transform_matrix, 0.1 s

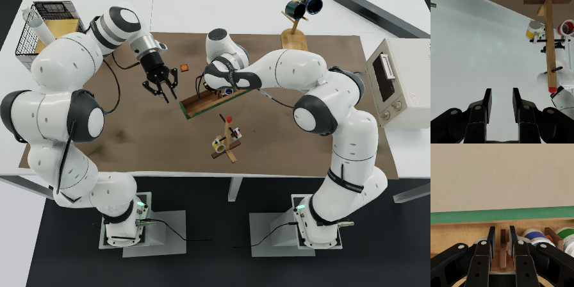R 524 18 43, 0 0 -100, 43 -90 0, 21. L 322 186 285, -78 -47 -42, 51 -86 0, 29. Camera -203 21 1079, 40 0 -92, 1 -100 0
right matrix: 0.901 0.434 0.000 0.524 0.434 -0.901 0.003 0.018 0.001 -0.003 -1.000 0.043; gripper: 0.021
left matrix: 0.365 0.513 -0.777 0.322 0.214 -0.859 -0.466 0.186 -0.906 0.004 -0.423 0.285; gripper: 0.029

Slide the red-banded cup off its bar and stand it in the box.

right matrix: 0.903 0.431 -0.004 0.524 0.431 -0.903 0.001 0.017 -0.003 -0.003 -1.000 0.069
left matrix: 0.365 0.512 -0.777 0.322 0.214 -0.859 -0.465 0.186 -0.906 0.004 -0.423 0.285
